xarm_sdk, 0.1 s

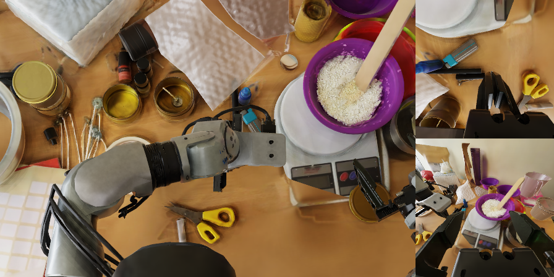R 237 -277 179, 88 36 -30, 38 -93 -2, 82. L 259 -76 37, -2 -26 -97, -100 6 0, 2. Camera 105 -20 954, 21 -1 -98, -4 -100 0
right.set_servo_cartesian([237.1, -277.1, 179.3, -176.4, -72.2, 18.7])
right.set_gripper_position(850)
left.set_servo_cartesian([258.7, -76.4, 37.5, -180.0, -15.2, -93.7])
left.set_gripper_position(16)

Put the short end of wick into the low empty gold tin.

right.set_servo_cartesian([237.1, -277.1, 179.4, -176.5, -72.2, 18.8])
left.set_servo_cartesian([287.2, -49.2, 60.0, -179.3, -17.0, -87.6])
left.set_gripper_position(0)
